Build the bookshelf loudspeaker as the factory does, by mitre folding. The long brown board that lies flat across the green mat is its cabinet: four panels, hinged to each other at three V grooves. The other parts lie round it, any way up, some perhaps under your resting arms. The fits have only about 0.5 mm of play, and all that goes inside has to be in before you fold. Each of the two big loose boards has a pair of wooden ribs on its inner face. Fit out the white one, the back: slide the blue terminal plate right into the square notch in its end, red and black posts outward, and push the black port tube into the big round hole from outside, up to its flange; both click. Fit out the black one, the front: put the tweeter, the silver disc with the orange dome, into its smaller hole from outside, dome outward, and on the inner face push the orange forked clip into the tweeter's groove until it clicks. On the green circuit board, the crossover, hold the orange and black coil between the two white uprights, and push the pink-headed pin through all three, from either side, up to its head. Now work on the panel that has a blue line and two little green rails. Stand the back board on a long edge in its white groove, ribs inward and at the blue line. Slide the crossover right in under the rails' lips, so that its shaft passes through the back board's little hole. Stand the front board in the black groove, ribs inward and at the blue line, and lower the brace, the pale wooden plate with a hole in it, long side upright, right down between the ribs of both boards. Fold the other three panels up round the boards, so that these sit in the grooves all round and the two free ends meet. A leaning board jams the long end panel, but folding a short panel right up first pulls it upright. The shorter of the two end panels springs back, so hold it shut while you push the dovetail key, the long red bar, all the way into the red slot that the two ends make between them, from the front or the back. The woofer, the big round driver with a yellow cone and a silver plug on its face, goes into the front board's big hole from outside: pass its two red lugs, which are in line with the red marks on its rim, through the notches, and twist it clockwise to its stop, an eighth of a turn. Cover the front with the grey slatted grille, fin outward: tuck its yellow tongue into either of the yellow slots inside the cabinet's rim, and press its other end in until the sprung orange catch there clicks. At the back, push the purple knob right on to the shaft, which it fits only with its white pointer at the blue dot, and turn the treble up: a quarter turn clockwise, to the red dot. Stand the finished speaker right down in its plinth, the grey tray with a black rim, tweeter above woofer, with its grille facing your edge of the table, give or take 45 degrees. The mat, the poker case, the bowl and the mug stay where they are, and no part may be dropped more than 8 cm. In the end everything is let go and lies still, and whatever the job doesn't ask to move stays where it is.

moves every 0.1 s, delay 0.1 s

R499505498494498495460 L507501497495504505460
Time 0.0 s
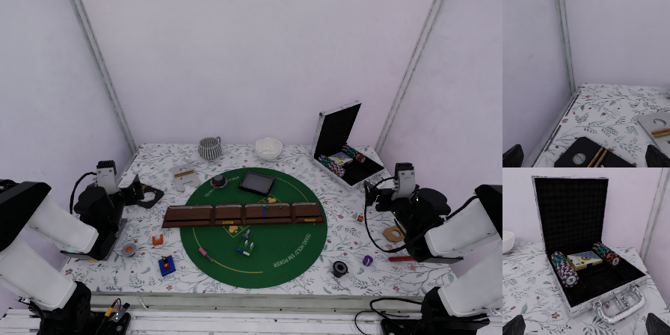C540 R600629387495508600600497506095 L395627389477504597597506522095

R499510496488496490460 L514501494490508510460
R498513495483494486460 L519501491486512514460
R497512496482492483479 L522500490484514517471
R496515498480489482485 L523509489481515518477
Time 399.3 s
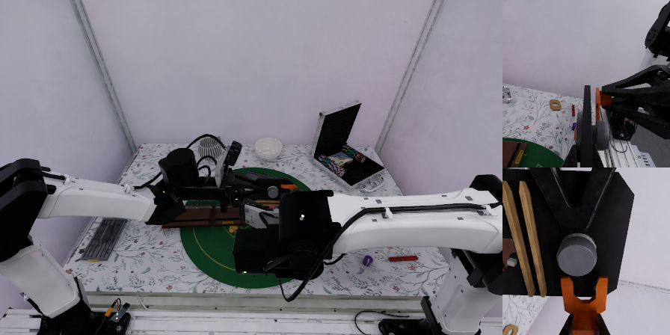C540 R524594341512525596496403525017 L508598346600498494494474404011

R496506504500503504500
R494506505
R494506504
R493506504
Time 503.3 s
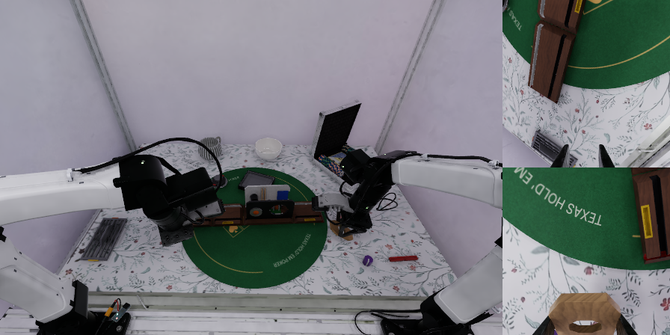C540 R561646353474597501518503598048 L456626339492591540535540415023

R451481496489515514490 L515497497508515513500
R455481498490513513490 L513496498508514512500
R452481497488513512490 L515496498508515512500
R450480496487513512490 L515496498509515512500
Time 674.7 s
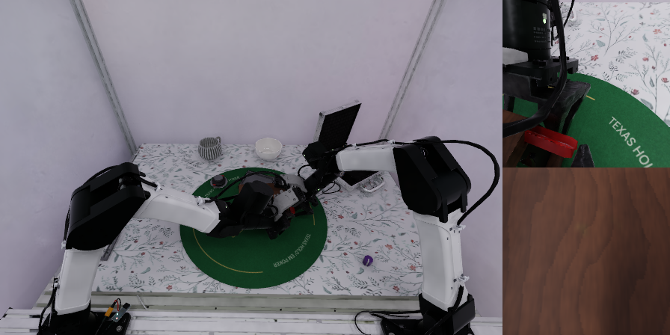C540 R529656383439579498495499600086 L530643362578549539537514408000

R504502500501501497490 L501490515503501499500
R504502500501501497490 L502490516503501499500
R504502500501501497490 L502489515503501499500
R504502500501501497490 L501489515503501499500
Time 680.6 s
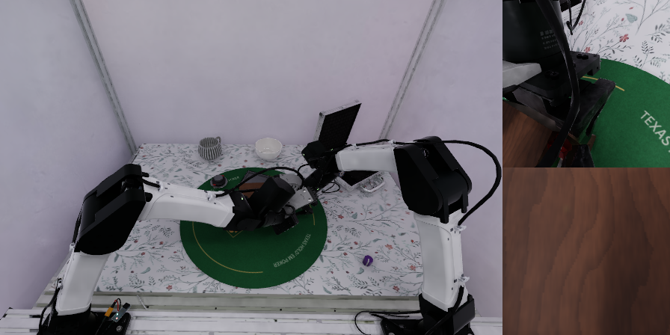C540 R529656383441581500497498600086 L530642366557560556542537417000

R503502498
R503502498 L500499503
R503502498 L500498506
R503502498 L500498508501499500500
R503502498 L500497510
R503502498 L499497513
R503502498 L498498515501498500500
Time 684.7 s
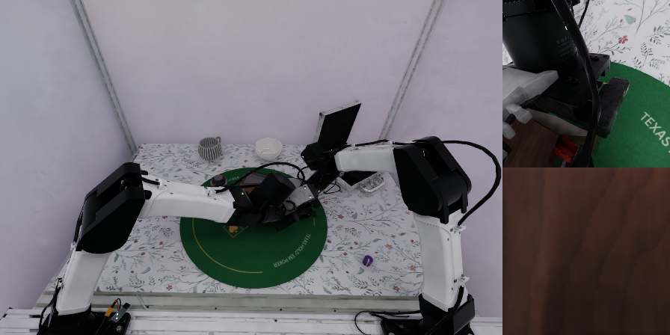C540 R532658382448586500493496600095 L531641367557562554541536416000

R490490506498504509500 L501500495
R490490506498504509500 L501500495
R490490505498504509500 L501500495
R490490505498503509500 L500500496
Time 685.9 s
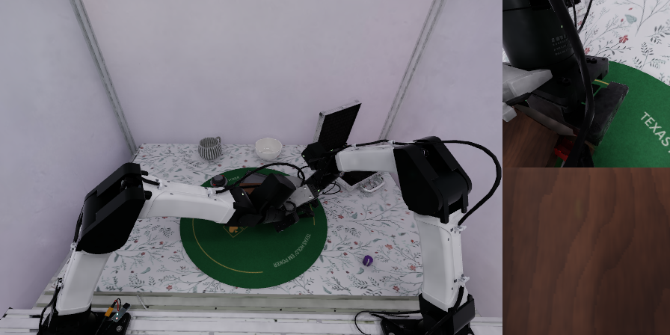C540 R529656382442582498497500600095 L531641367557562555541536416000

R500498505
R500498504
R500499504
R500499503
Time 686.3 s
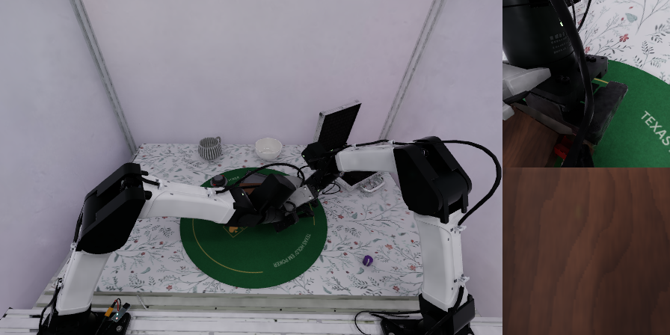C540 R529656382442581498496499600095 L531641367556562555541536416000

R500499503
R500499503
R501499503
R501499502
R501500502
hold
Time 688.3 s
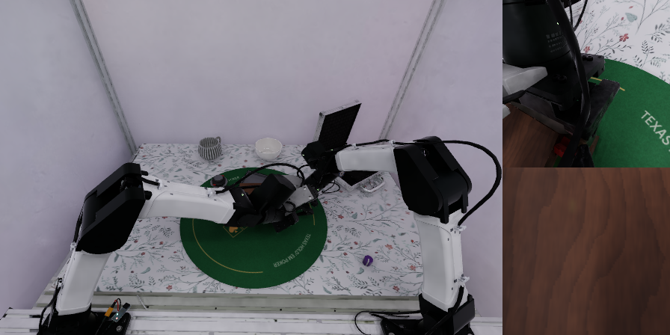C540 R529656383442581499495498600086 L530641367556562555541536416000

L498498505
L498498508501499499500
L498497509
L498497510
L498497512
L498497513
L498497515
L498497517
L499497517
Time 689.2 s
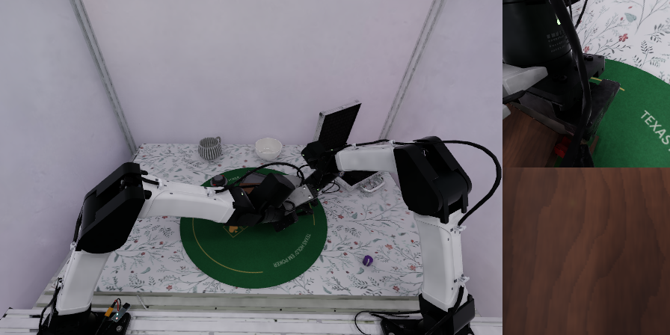C540 R529656383442581499495498600086 L530641367557562554541535416000

L500497516
L500497515
L501497514
L501497514
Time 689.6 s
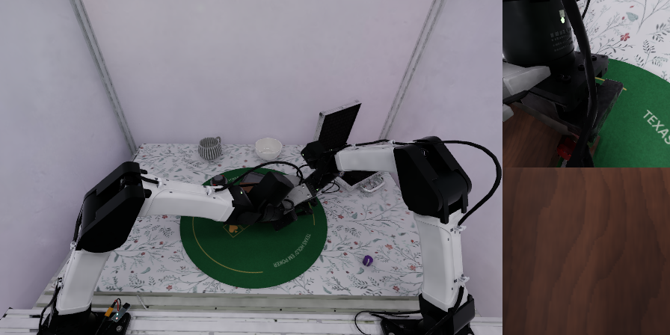C540 R529656383442582500497498600086 L530641368557562553541535416000

L501497514
L501497513
L502499509
L502504504
L501508501
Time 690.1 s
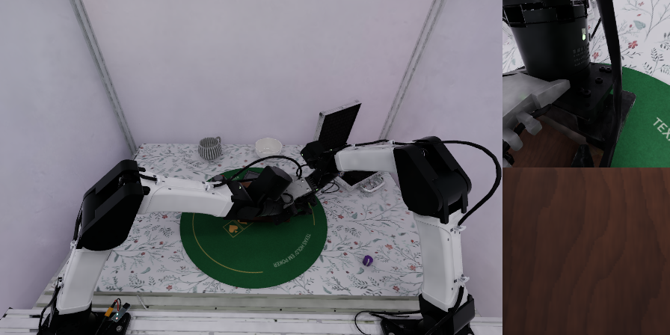C540 R528656383442582500497498600086 L530638371558561555542535416000

L501508500
L501508500
L501504495
L501500490
L501501486
L501502483
L500503482500500500500
L499503482
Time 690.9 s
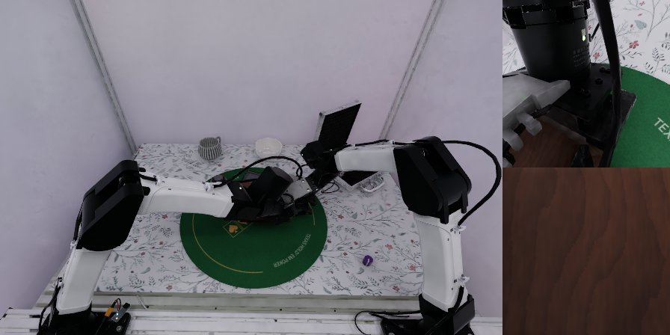C540 R528656383442582501497498600086 L530638371557560556542537417000

L499507481
L499509481499501500500
L499512480
L500513479499501501500
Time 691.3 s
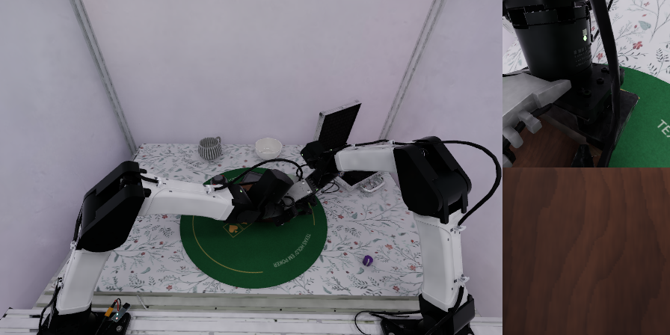C540 R528656383442582501497497600086 L530638371557558559544539419000

L500513479498502502500
L500512479497502502500
L500512479496503502500
L500512480496503502500
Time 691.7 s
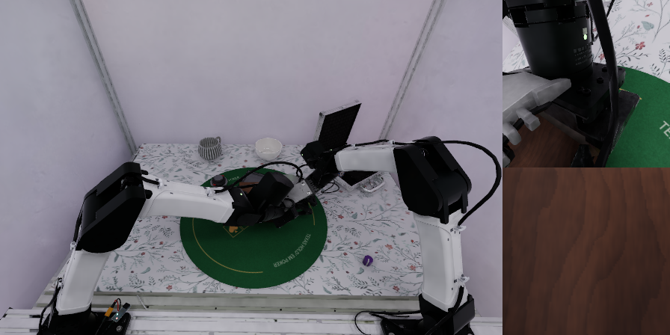C540 R528656383442582501497497600086 L530639371556557560545540420000

L500512480496503502500
L500512480496503502500
L500512481496503502500
L500508483496503501500
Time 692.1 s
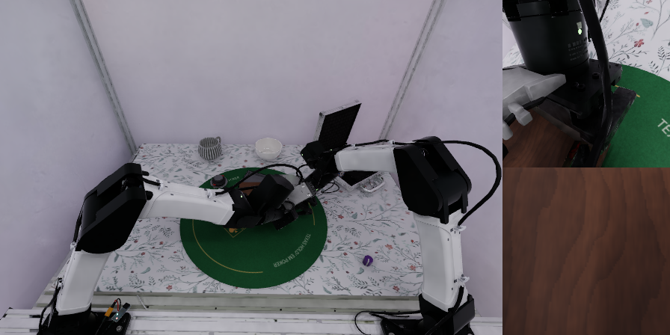C540 R528656383442582501497497600086 L530641369555558560545540420000

L501503488497503500500
L502499491497503499500
L502497493498503499500
L498494503
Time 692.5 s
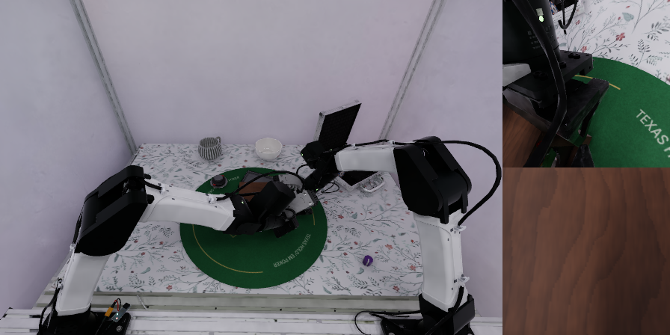C540 R528656383442582501497497600086 L532643364558560555541537417000

L493494510501497500500
L491494513502495500500
L492494513502495501500
L493494511502496501500
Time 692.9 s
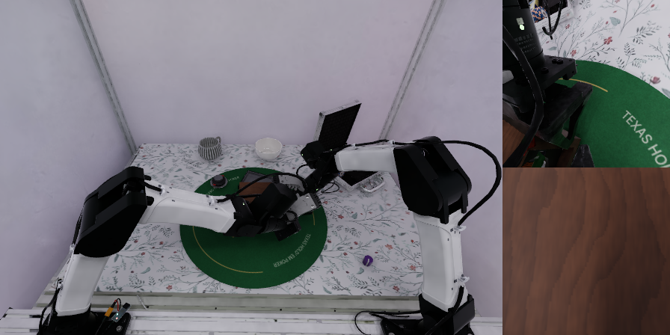C540 R528656383442582501497497600086 L532643362560560553539536415000

L494496508501497501500
L497498504
L499498502
hold
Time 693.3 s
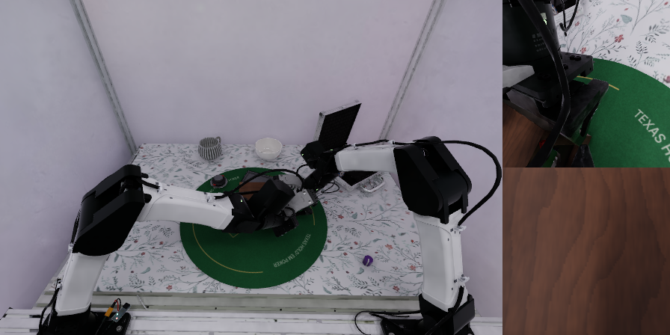C540 R528656383442582501497497600086 L530642365558560556542537417000

hold
L502498500
L502498500
L502498500
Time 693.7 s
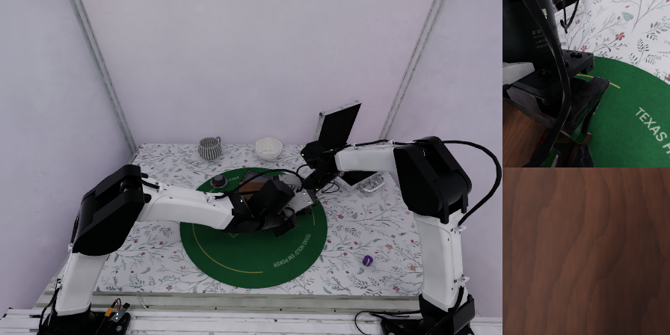C540 R528656383442582501497497600086 L530642365557560556541537417000

L502498500
R500500499499499500514 L502498500
R500500499499499500510 L502498500
R500500499499499500509 L502498500
L502498500
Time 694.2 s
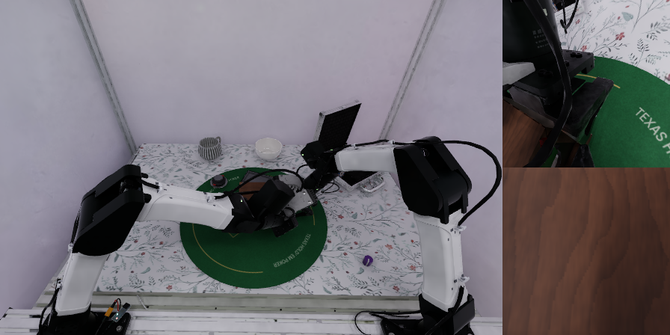C540 R528656383442582501496496600095 L530642365557560556542537417000

L502499500
hold
hold
hold
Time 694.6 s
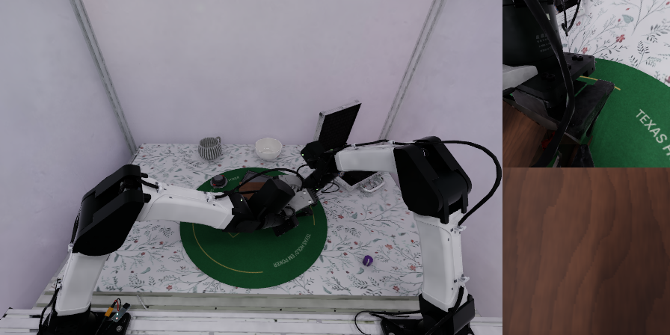C540 R528656383442582501496496600095 L530642365557560556542537417000

hold
hold
hold
R498499502
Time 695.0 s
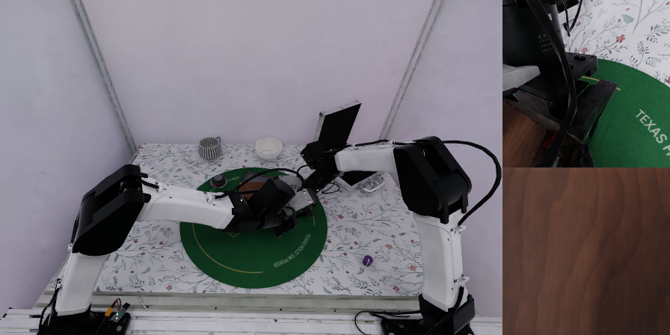C540 R529656382443582499496498600095 L530642365557560556542537417000

R498498502
R499498502
R499498501
hold
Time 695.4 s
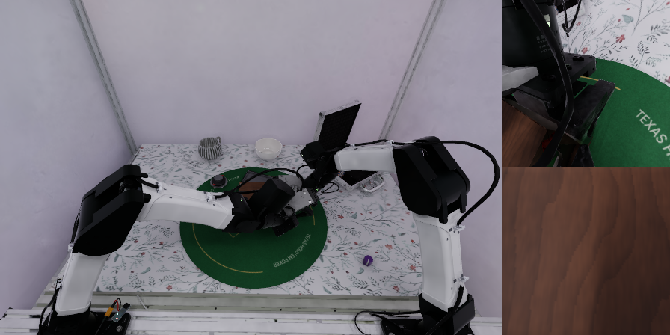C540 R528656383442582499496498600095 L530642365557560556542537417000

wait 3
R506494502 L500497490
R513488503501501500500 L499494481
R516482503 L491486477499498501500
R519476503 L482478475498497501500
R516472502 L468474485496495503500
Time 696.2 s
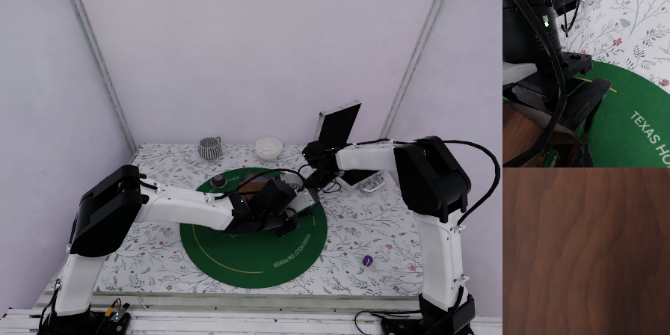C540 R531656383443582498498501600095 L531638361559559556542536417000

R513468501504499501500 L457476497495493504500
R510468500505499502500 L453484506494491506500
R507473500505499501500 L448494513492490507500
R505479500504499501500 L446501516491490509500
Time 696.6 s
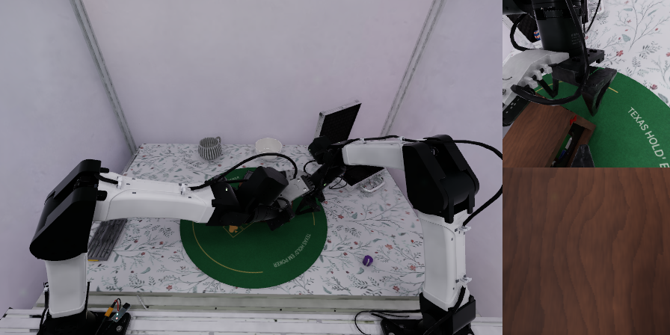C540 R534651383443582499499501600095 L523625361558558557548533419000

R503483500504498501500 L444504515490490509500
R503485501504498501500 L457508508492494508500
R502485501504499501500 L459509507491494507500
R502486502504499501500 L459510508490494507500
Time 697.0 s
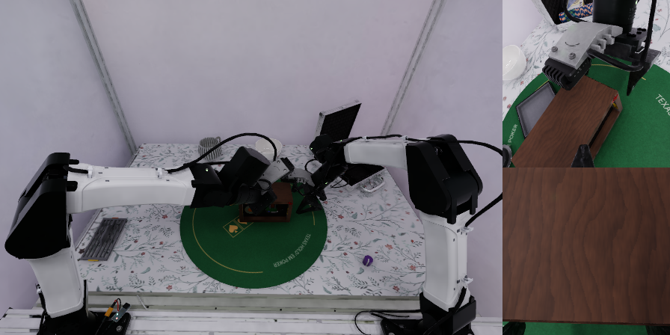C540 R535650383443582498498501600095 L511620368551562560555530422000

R502487502504499501500 L455510511489493507500
R502490502504499501500 L460509509490494506500
R501495501 L465509506491495505500
L472511503491496504500
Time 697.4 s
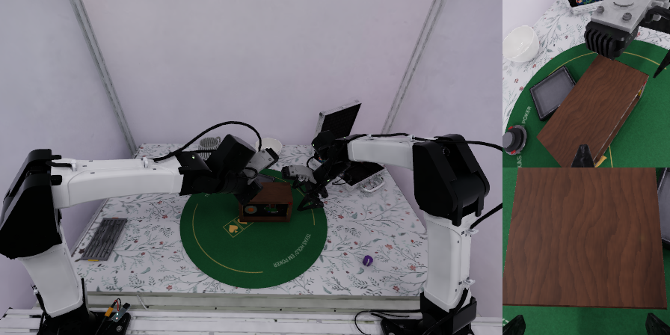C540 R535646384442582501497497600095 L502619373545566560560527425000

R500503499 L474512503491496504500
R500504499 L475512504492496504500
R500504499 L478510502493497504500
R500504499 L482507500494498503500
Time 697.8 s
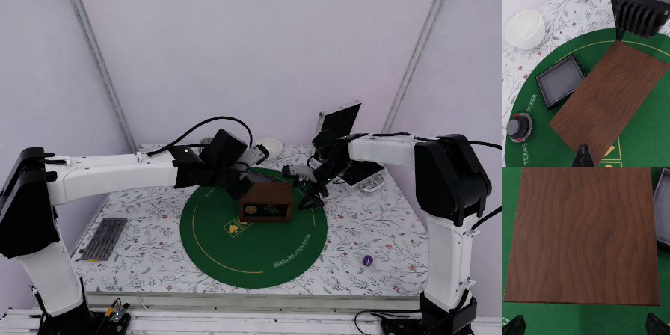C540 R535646384442581501497496600095 L495621376541570558563524426000

R500503499 L485505499495498502500
R500504499 L486504500495498502500
R500503499 L485503501496498502500
R500503499 L485503501496498502500
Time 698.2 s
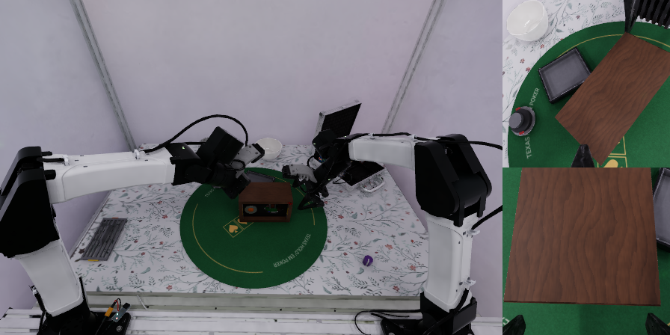C540 R535646384442581501497496600095 L493621377540572557564522426000

R500503499 L488502500496499501500
R500503499 L491501498497499501500
R500503499 L493501496497500501500
R500502499 L494501495
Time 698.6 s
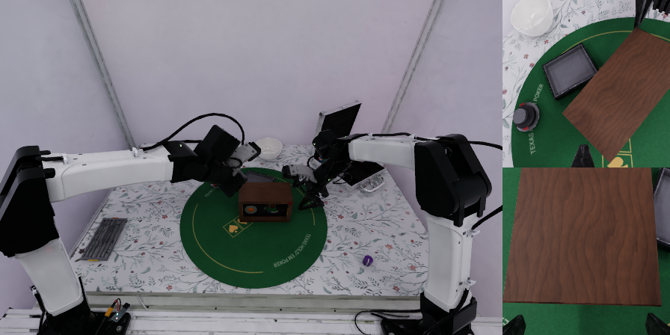C540 R535646384442581501497496600095 L491622379539573557565522428000

R500502500 L495501495
L495501496
L495501497
L496501498
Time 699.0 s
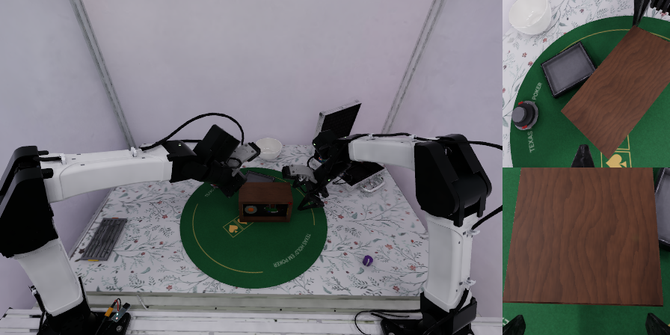C540 R535646384442581501497496600095 L490621378539574556565521427000

L497502499
L499502499
hold
hold
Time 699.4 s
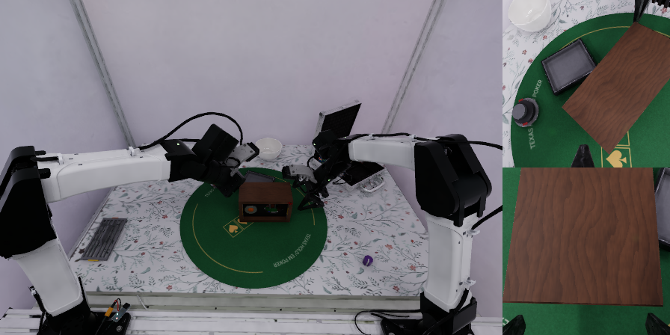C540 R535646384442581501497496600095 L490621378538574555565521427000

L489505510498497500540
L479508520495493500540
L469511529493490500540
L476510522494492500540
L481515521493493500540
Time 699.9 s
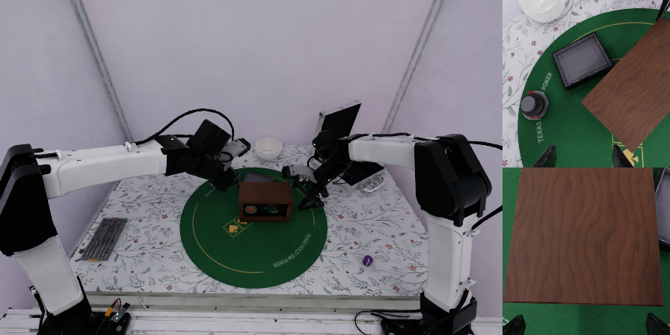C540 R535646384442581501497496600095 L482622384535576555571518432052

L485523521492494500524
L482529528490492500505
L485529524492494501500
L487534523491494501500
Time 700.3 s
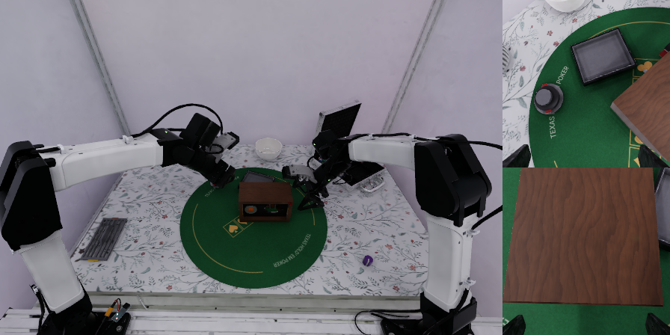C540 R535646384442581501497496600095 L474625393530578554578513438084

L490536522491494500500
L489539528491493500500
L491535523492494500500
L491536523493494500500
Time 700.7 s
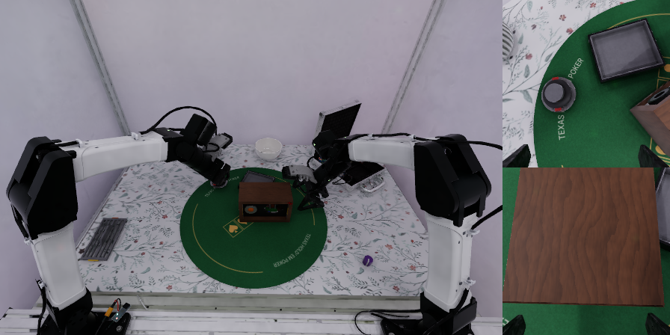C540 R535646384442581501497497600095 L470631399527581551582509443084

L494536523493494499500
L494538528493494498500
L495535524494495499500
L495535521495495499500
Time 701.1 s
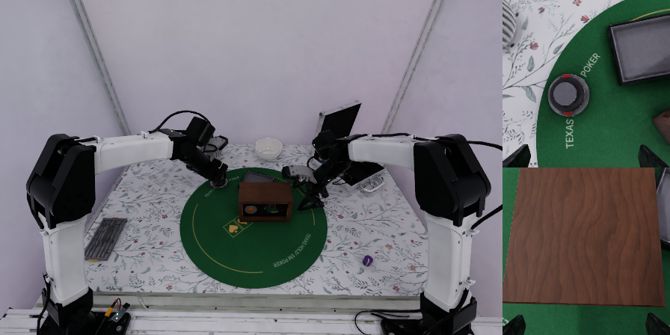C540 R535647384442582501497497600095 L466639405524584548585505448084

L500530518496496498500
L502527519497497498500
L501527519498497498500
L501524514498498499500
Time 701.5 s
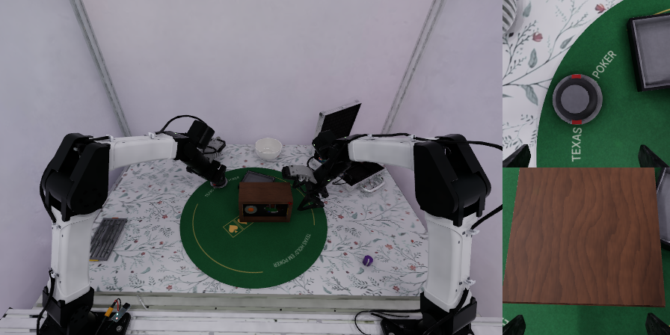C540 R535647384442582501497497600095 L464645410523586545588502452084

L502522512498498499500
L504520511
L504520511
L503522510499499499500
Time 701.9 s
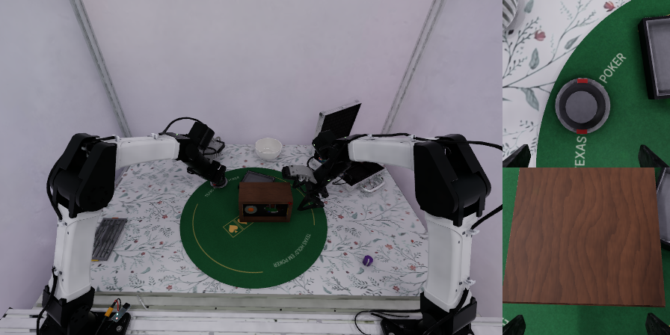C540 R535647384442582501497497600095 L464648412522587545589501454084

L503522510
L503521511499499499500
L503519510
L503516508
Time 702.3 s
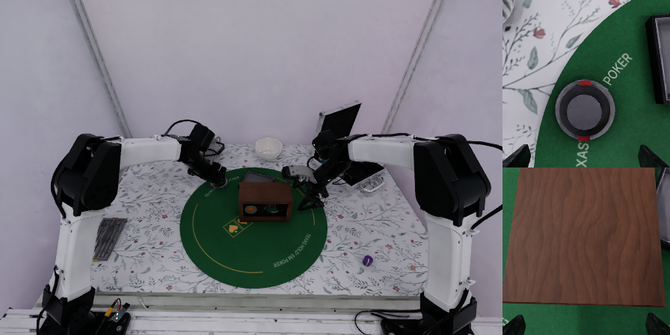C540 R535647384442582501497497600095 L464651414522587544589500455084

L503515506
L504514505
L504514505
L504514505
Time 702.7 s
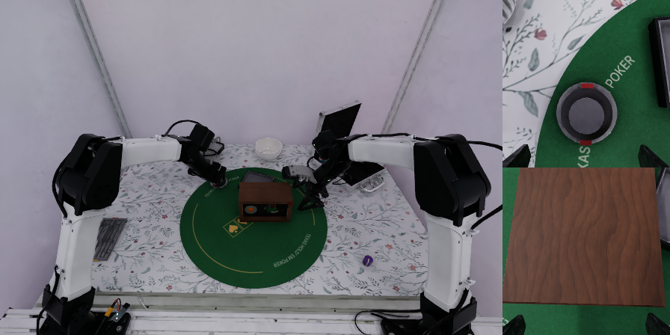C540 R535647384442582501497497600095 L464652414522587545590500456084

L503513504
L502508502
L501501501
L501497501
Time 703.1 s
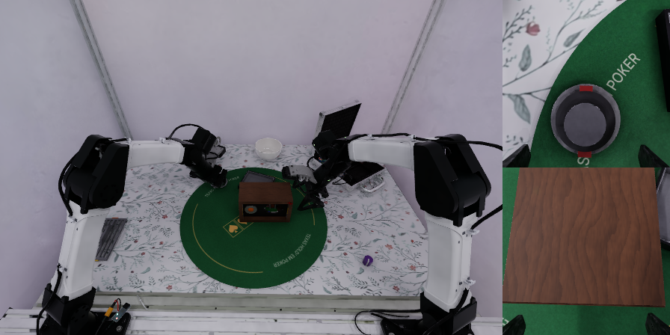C540 R535647384442582501497497600095 L464656415522587543590499456084

L501497501
L500497500
L500498500
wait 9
L501505503
L503509505500501500500
L503512507
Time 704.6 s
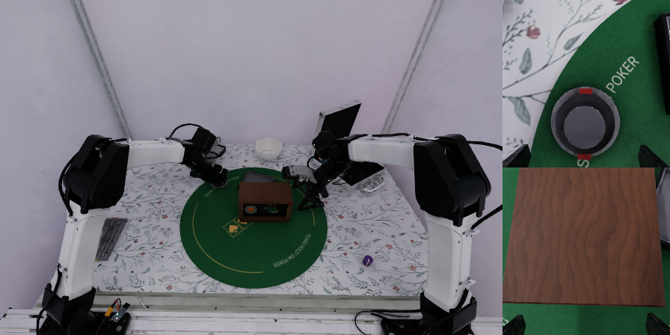C540 R535647384442582501497497600095 L464655416523587544590499456084

L504516507
L503520505499502501500
L502520505
L502517505
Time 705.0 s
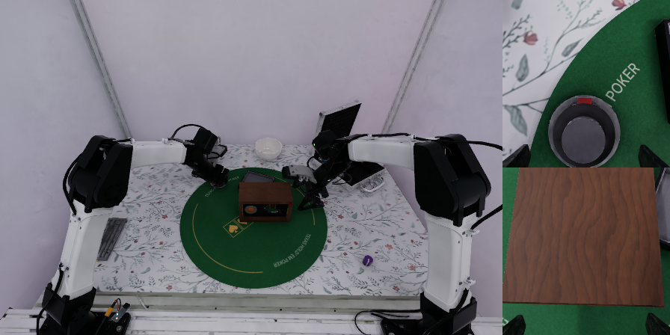C540 R535646384442582501497497600095 L466657417523587544590499455084

L502515506
L502515506
L501515505
L501513503
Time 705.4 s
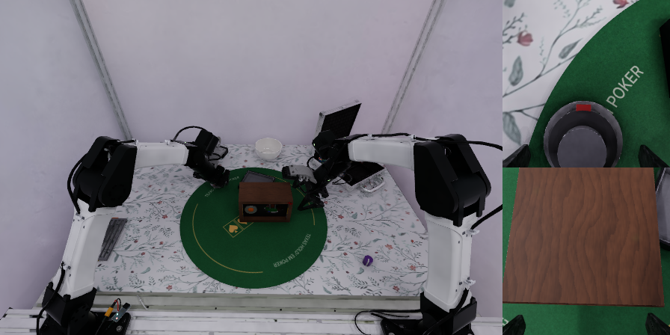C540 R535646384442582501497497600095 L466659419524587544589499455084

L500511502
L500509502
L500509502
L500509501
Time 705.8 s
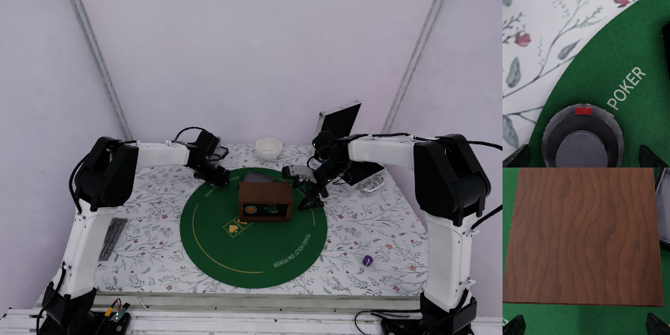C540 R535646384442582501497497600095 L467660419524586544589499455084

L499509501
L499507500
L499503500
hold
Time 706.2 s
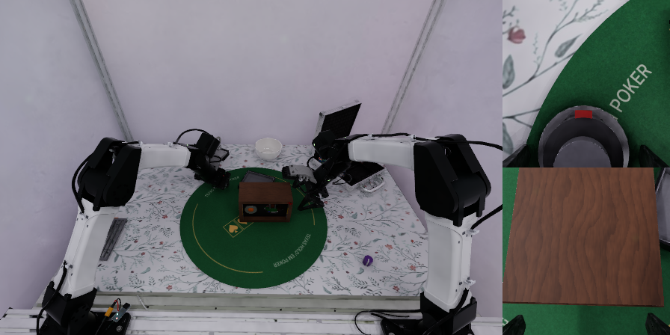C540 R535646384442582501497497600095 L466663419523587543589499454084

hold
hold
hold
L500499499500500500472
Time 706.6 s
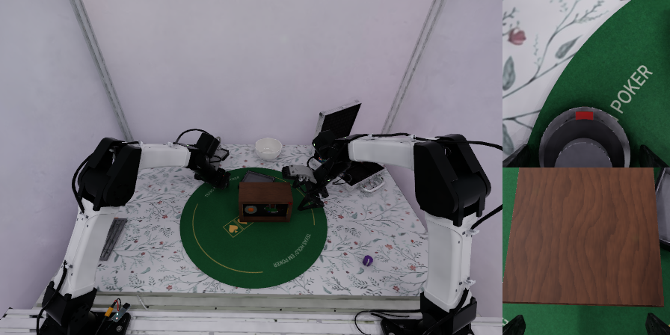C540 R535646384442582501497497600095 L466663419523587544589499454084

L500499499500500500472
L500499499500500500482
L500500499500500500489
L500500499500500500489
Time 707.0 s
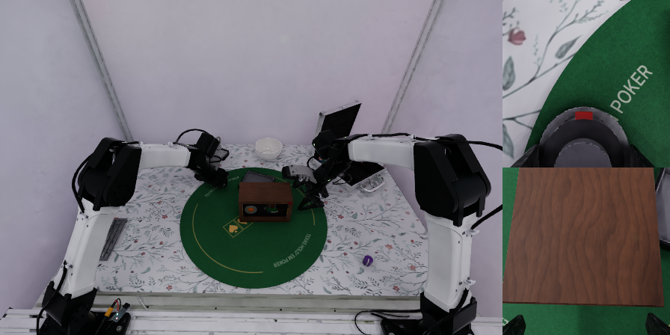C540 R535646384442582501497497600095 L466663419523587544589499454067

L500499499500500500489
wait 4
R507495492502502499460 L500490499
R514491483504504499460 L499480500
R513484471508507500460 L500471497500499498490
R509473463513510502467 L501462493500499496490
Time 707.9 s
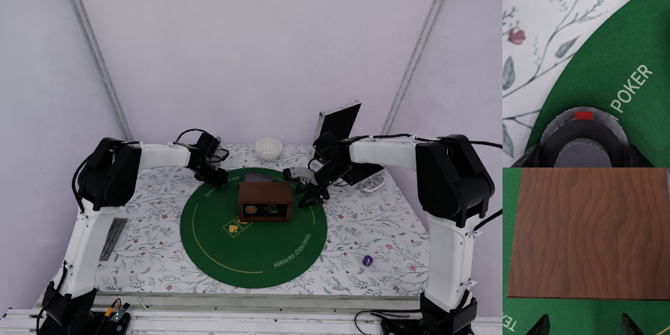C540 R537648381444583501498497600053 L466663419523587543589499454067

R502470472515510503473 L502458494501499494490
R492470474517511506488 L505454486501497487490
R485475474516513509500 L507456476500495481490
R488486478512512508500 L505468476498495483490
